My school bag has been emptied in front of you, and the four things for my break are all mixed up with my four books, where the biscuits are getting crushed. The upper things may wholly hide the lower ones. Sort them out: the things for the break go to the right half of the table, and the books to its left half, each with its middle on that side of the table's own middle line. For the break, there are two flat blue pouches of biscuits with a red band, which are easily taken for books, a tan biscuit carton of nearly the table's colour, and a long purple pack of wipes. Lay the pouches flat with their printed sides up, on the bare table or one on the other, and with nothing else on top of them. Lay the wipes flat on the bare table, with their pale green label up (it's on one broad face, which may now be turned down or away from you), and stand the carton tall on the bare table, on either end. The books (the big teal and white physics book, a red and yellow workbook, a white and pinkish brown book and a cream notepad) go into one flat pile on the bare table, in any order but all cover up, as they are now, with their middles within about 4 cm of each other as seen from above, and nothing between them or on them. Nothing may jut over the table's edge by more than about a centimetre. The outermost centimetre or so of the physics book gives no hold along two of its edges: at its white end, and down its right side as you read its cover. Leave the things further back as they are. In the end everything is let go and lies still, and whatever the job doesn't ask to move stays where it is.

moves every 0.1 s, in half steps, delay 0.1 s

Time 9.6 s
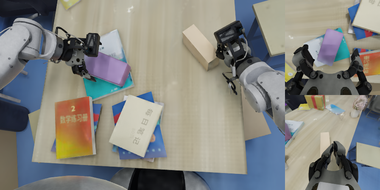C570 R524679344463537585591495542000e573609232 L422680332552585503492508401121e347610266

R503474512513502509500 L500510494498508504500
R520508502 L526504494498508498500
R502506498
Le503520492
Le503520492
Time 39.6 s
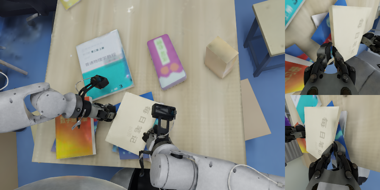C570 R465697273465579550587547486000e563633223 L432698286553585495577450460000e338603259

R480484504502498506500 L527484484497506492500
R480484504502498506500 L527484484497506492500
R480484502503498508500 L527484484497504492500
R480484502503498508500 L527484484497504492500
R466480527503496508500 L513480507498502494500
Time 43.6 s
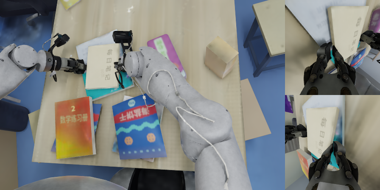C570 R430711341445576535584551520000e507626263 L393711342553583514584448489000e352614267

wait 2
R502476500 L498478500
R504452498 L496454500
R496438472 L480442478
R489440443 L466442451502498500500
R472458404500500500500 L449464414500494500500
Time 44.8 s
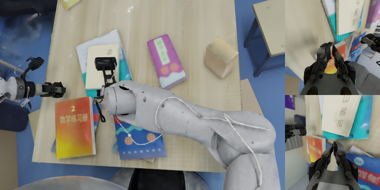C570 R421697311448577537585549517000e526632257 L378698314554583517584447492000e326598243

R463488387 L436492379498492500500
R464488399498500502500 L436494379498494502500
R474492426 L445496394496494502500
R479494442 L452498410496494500500
R492498473 L465498435
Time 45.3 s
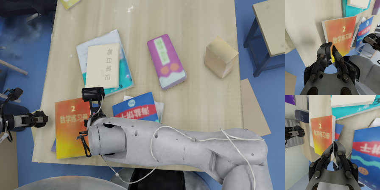C570 R412694284448577537585550516000e524641249 L363695284553582520584446498000e320581224

R495500488 L470500448
L486500475
L493502489
hold
hold
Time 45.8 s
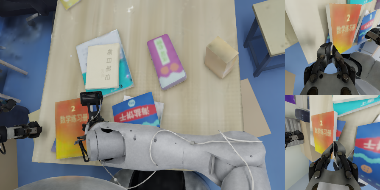C570 R411694282448577536585550516000e523642248 L359694276553582520584446499000e320577220

L496502498
L496502498
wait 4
R488520499500492500500 L512522501
R474542496498484502500 L524542504
R478554500500486500500 L530554500
R484556503502492500500 L520556500
R490552499 L512554499
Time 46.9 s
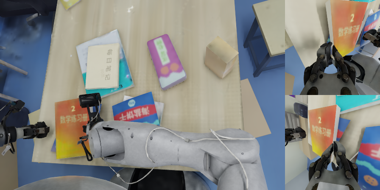C570 R407702281444576532583551523000e520642249 L362702276553583520584446499000e320582224

R494550497 L510548499
R486528497 L516528499
R478508496 L522508500
R474494496 L524498502
R478494498 L526494504
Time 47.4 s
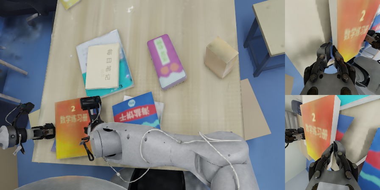C570 R404710281444577531583551524000e516643248 L365710276552583520585447500000e320588227

R476492496 L527490508
R469486494 L535486507
R473474492 L535474507502502494500
R477460490 L539464505503502492500
R475440484498496506500 L536448503503502492500
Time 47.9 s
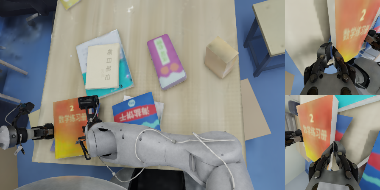C570 R403710282447579532585548522000e513643248 L365709276548585520587450501000e320587226

R472428482499496508500 L534436501503504492500
R471444484501496510500 L534452503503504490500
R475466488501496508500 L537476507503504490500
R479480488498496506500 L539484507501504490500
R477480488498496506500 L539486505501504490500
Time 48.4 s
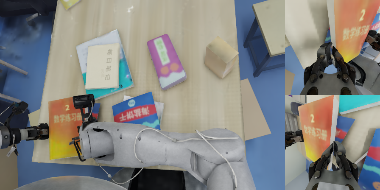C570 R402703281447578533585548522000e514642249 L364702275548585521587451502000e319581223

R477480490501496508500 L539486507503504490500
R477480490501496508500 L539486507503504490500
R477480488499496508500 L539486507503504490500
R477480488499496508500 L539486505501504490500
R477480488499496508500 L539486505501504492500
R480454500499496508500 L546462518501504492500
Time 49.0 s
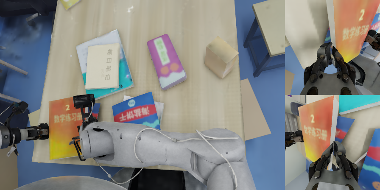C570 R402703281447578533585548522000e514642250 L364702275548585520587451502000e320581223

R483430513499496508500 L553436534503504490500
R497434556501498508500 L571444578503506490500
R509456584499498508500 L585464609501510490500
R521470607499500508500 L599472632505510488500
R521470613501500508500 L602474638503510488500
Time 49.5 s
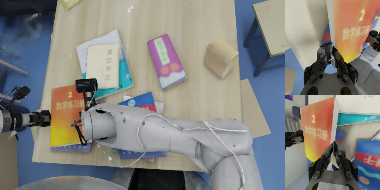C570 R408696295448579532585548519000e517636255 L370696290547587518588452502000e321585227

R521470615501500508500 L604476638503512488500
R519470615499500510500 L604474638503512488500
R517470613499500510500e480474520 L605474636501512490500
R513470611499500508500e465476519 L603474636501512490500e576574598
R504476600499500510500 L599482626501510490500e586568591
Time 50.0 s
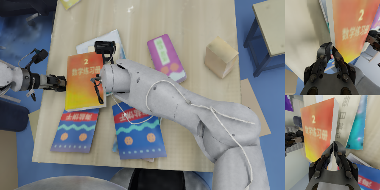C570 R422696327449580533586549514000e517628262 L384695323548587514588452499000e330602248

R500480594501500510500 L596490615501508490500
R482504552501496508500 L578512572501508490500
R465522519501494508500 L561530537503508490500
R451522488499492508500 L547532508501506492500
R450512480501492508500 L546520498499506492500
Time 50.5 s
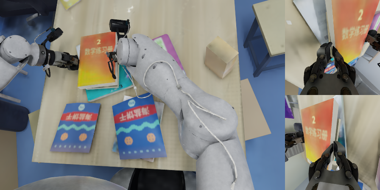C570 R430700346450579535586550510000e507624264 L392700343549586513587451497000e347613264

R448500482501492508500 L544508498501506492500
R448498482501492508500 L546506500501506492500
R460494483501492510500 L534500499501506490500
R472492480501492510500 L524494498501506490500
R485490483501492508500 L512492499501506492500
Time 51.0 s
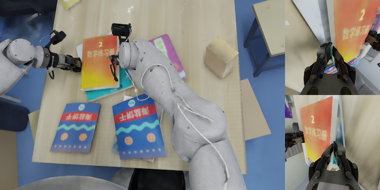C570 R430706345450579534586550511000e503625263 L392706342549586513587451497000e350615265

R499494488498494506500 L502494502502504494500
R505498494498496506500 L496496504
R514502499 L490498503
R512504499 L494498502
R506500500
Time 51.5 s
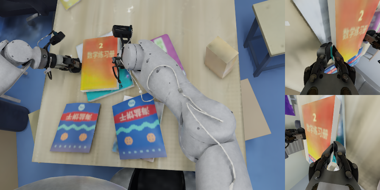C570 R431706343446577533584553513000e507626263 L390706342552585512585448494000e351616265

L502496502
L504496502
L504496502
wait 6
R502476500 L500480500
R502452500 L498458500
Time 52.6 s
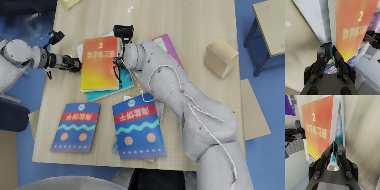C570 R431706343446577532584553513000e509626263 L391705342552584512585448494000e350615265

R519434484 L501438486
R535430465502498500500 L506430469
R563460431500494498500 L525458432
R579488405498494498500 L540488400504500498500
R589508388496496498500e623524432 L548510376
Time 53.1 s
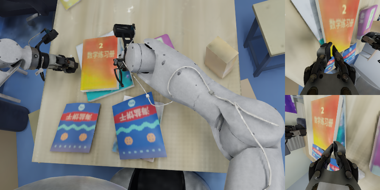C570 R439692332445578531583553515000e530625260 L394692334553584514585448494000e338608257

R589512384496496498500e612520423 L550510374e454492430
R587510387494494498500 L550510375500500500500e463492435
R589508388496494498500 L548508378
R587508390496496496500 L548508376
R585510389496496496500 L548508376500500500500
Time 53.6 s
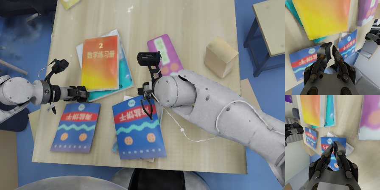C570 R459694304444579525583553518000e556626242 L407694304553583516585447494000e328605241

R576508403496496498500e565482416 L548510378
R567510416e554480423 L546510380500500498500
R549508440496498498500 L540508396
R536506455 L531508409
R518502478 L523504434
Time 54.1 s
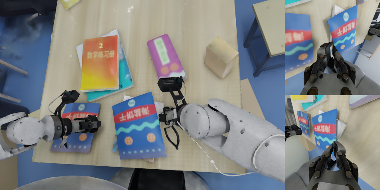C570 R475695284444580521583553519000e571621226 L419695278554583517584446494000e324602234

R507502489 L516504451
L506504473
L501504488e499506490
L498504498e499506490
hold
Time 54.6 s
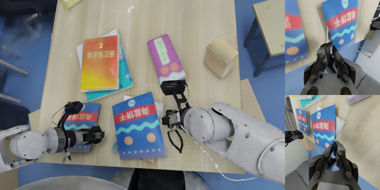C570 R476695282445581520583552519000e572620224 L422695270554583517584446494000e324603232

hold
L498502498
hold
hold
R486524499 L512522503
R474546496 L525544506
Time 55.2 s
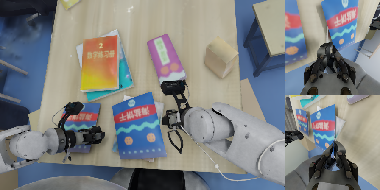C570 R476695282445581520583552519000e572620224 L422696269554583516584446494000e324604232

R471556490 L526556502
R477556492 L518558501
R486552495 L512552499
R490548495 L508548497
R484526495 L512528499
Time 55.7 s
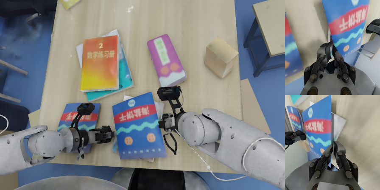C570 R472708281445581521583552519000e567626226 L426709271554583517584447494000e329615234

R475510494 L516510501
R469498494 L520498502
R471498494 L520498504
R473496494e486518499 L522496504
R469492492e486518499 L525492506
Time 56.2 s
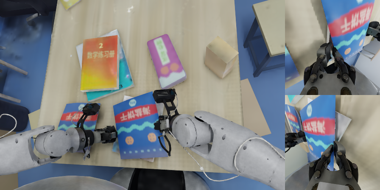C570 R468711280445581521584552518000e564629228 L429712271553583517585447495000e332619235

R473480492 L520478502
R475466492 L518466501e497500492
R473448492500496504500 L514448501503502494500e489488491
R471438492500496506500 L512436501503502494500
R473454492500496506500 L514454501
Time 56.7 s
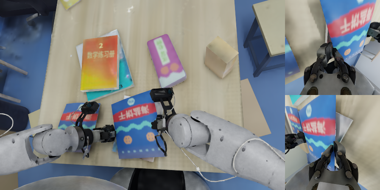C570 R467707280448583522585549517000e564630227 L430708272551584517586449495000e331619235

R477476492500496506500 L518474503502502494500
R477486490498496506500 L518486499
R477488490498496506500 L518486499
R477488490498496506500 L518486499
R477488490498496506500 L518486499
R477488492498496506500 L518486499
R477488492498496506500 L518486499
R485460491498496506500 L524458498
R493432491498496506500 L530432500502502494500
R535436491502500506500 L573436504502506494500
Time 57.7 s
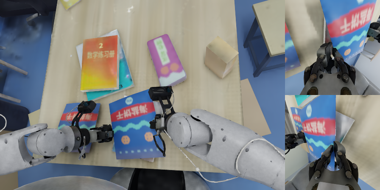C570 R467700280447582521585550516000e566627226 L430701271551584517586449495000e331617236

R573454488502504506500 L607454505502510494500
R607478483498508504500 L641466505503516492500
R617490482498510504500 L651478504501516492500
R621494480498510504500e539430419 L655482501502516494500e613578557
R621494480498510504500e530428425 L653482502502516494500e621564554
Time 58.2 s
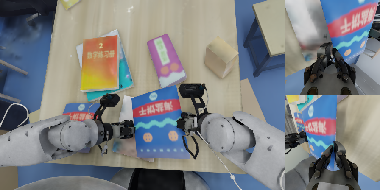C570 R492693279448581527585551511000e578612213 L454696274551585513586450489000e346629246

R621496480498512504500 L653482502501516492500
R619496480498512504500 L653482504502516494500
R611508483498510502500 L645494502502516496500
R601520484500508504500 L635506501502516494500
R551552486498504504500 L588538497502510494500
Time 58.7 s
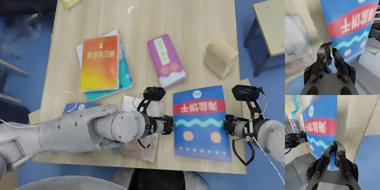C570 R526694276451581533586551502000e583597199 L488697275552585507584450479000e374639257

R509578489 L546564496502506496500e546524478
R477576494498498506500 L517568493e524524470
R472562496499498508500 L513556491
R472540498501498508500 L513534493
R472526498500496506500 L513520491
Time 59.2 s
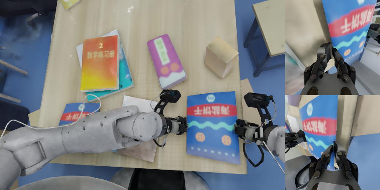C570 R533711275453582533586550499000e582602202 L495712276553585506583450476000e385643255

R472518498500496506500 L513512491
R474514500500496506500 L513508493
R488506499500496506500 L503500492
R504500500500498506500 L491492493
R514498501 L485492493
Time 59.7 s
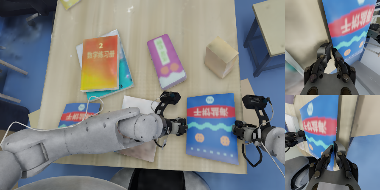C570 R533715275451581533586552500000e581606203 L494716276554584506583449475000e385644254

R524500502 L482496495
R518500501 L488500499
R510500503
hold
hold
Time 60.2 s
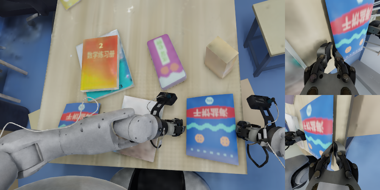C570 R536715274450580532585553500000e581605203 L492715275555584506582448475000e381643254

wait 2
R500474502 L498478498
R502452502 L498454498
R480436502 L480436504
R458434499 L461430509
R407458496 L417458515
R379486492500502500500 L389484517500502498500
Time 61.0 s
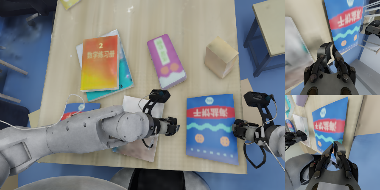C570 R529704274451581533585552499000e582600201 L485704275555583505582448475000e373640255

R355496488 L367502519
R350498486500500502500 L367502517500502500500e396464458
R353498488 L369502517e404460452
R350498486500500504500 L369504517498500502500
R371498489e462586523 L373502516498502502500
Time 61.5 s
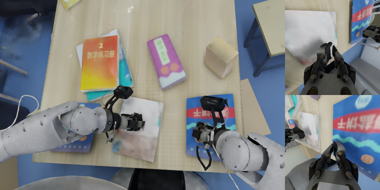C570 R497703273454582535586550496000e579612206 L453703279556583504580447473000e347630247

R387496487e459580517 L373502516
R417498491 L389504513
R435498493 L404504510500500502500e459462465
R468498497 L432502508e474476472
R486500497 L449504508
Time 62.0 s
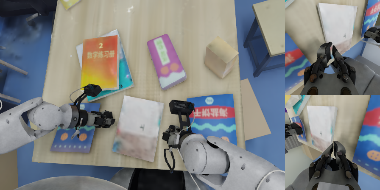C570 R476703271452581534585552497000e572626211 L427703283556583503580446472000e333618240

L474502502
L490502501
hold
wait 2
R488518501498502500500 L512518497
R476536504 L524536496500502500500
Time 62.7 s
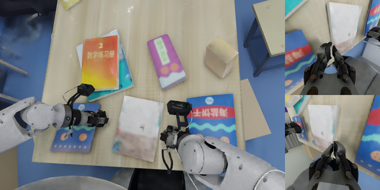C570 R475704271452581534585552497000e570628211 L422703283556583503580447472000e331616238

R472546504 L523550492
R476548502 L520552494
R484544501 L512548495
R488540499 L508540495
R486522503 L512524495
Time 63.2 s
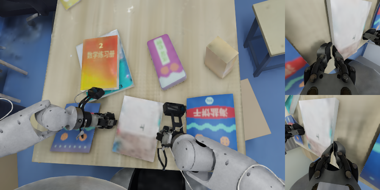C570 R470715272452581534585552496000e565635213 L427714283556583502580447472000e336623239

R482506501 L519510492
R480496504 L524500494
R480496506 L524496494
R479492508 L522494494
R473488508 L527492492
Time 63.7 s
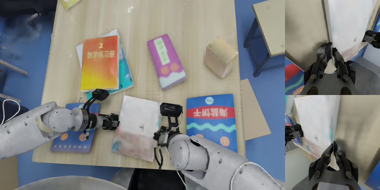C570 R468717273454582534586551495000e562637214 L429717282555584503581448473000e338626240

R474474506 L527478490
R500500500500500500500 L500500500500500500500
R500500500 L500500500
L506498498
L508496497
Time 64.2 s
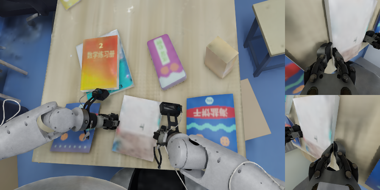C570 R468717273455583534587549494000e562638215 L430716282553585503582449473000e338626240

L506498498
L506498498
L504498498
L504498500
R494496500 L508496497
R490492501 L510496495500502496500
R486490501502498504500 L513494493500504494500
R480488502502498506500 L513494493500504494500
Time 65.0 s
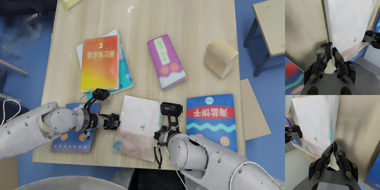C570 R469717273456583534587549494000e562637215 L430716282554584503582449473000e339626240

R480486502502498506500 L515494491498504494500
R478486502502498506500 L515492491498504494500
R478486502502498506500 L515492491498502494500
R478486502502498506500 L515494491
R478486502502498506500 L515494491
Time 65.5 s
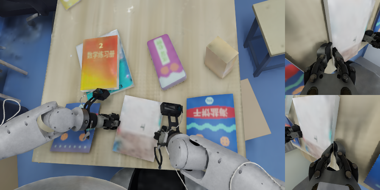C570 R469717273456583534587549494000e562637215 L430716282555584503581448472000e338626240

R478486502502498506500 L515494491
R478486502502498506500 L515494491
R478486502502498506500 L515494491
R478486502502498506500 L515492491
R478486502502498506500 L515492491
R476482502502498506500 L517490491
R474476504502498506500 L519486488
R474466502502498506500 L519474488
R474454502503496508500 L519464488
R476442502503496508500 L521452486500504494500
R480436500502498506500 L523444486500504494500
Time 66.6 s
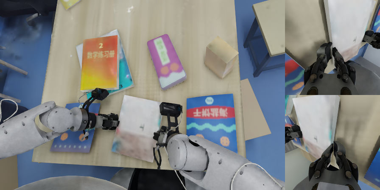C570 R469714272456583534587549494000e563637215 L430713282554584503581449473000e337625240

R478452502505498508500 L521460488500504494500
R476470504505496508500 L521480488500502494500
R476480502503496508500 L519488488498502494500
R474480502503496508500 L519490488498502494500
R474480502503496508500 L519490488498504494500
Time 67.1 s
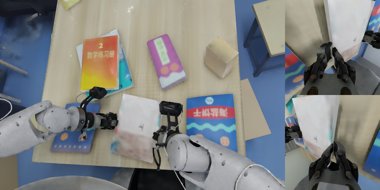C570 R469709272456583534587548493000e564635214 L431708281554584503581449472000e336623240

R474480504503498508500 L519490488498504494500
R474480504503498508500 L519490488498502494500
R474480504505496508500 L519490490500502494500
R474480504504496506500 L519490488500502494500
R474480502503496508500 L519490488498504494500
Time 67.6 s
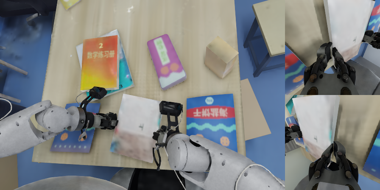C570 R469709272456583534587548493000e564635214 L431708282554584503581449472000e336622240

R474480502503498508500 L519490488498504494500
R474480504503498508500 L517490491498504494500
R474480504503498508500 L519490490500502494500
R474480504505496508500 L519490488
R474480502504496506500 L519490488
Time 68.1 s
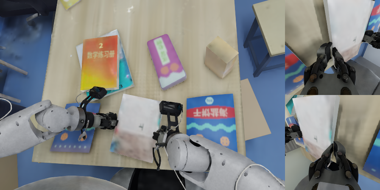C570 R469709272456583534587549493000e564635214 L431708282554584503581448472000e336622240

R474480502503496508500 L519490488498504494500
R474480502503498508500 L519490488498504494500
R474480504503498508500 L519490488498504494500
R474480504503496508500 L519490488
R474480504503496508500 L519490488
